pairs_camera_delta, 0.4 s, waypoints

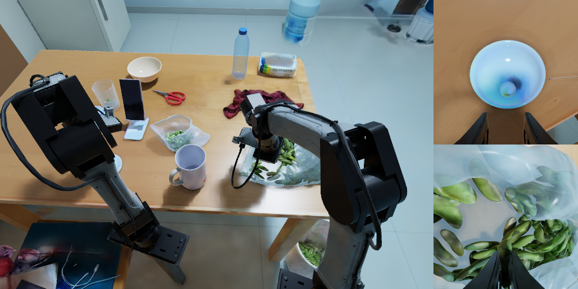R 176 26 762, 32 33 89, 36 -91 21, 10. L -367 20 741, 0 60 80, 70 57 -43, 31. Camera 698, 0 -60 -80

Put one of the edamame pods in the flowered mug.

R: position x=-3 y=-18 z=-16 rotation rx=+3.4 ry=+0.0 rz=+0.7 grip=-2 | L: position x=+0 y=+0 z=+0 rotation rx=+0.0 ry=-0.1 rz=-0.1 grip=+1
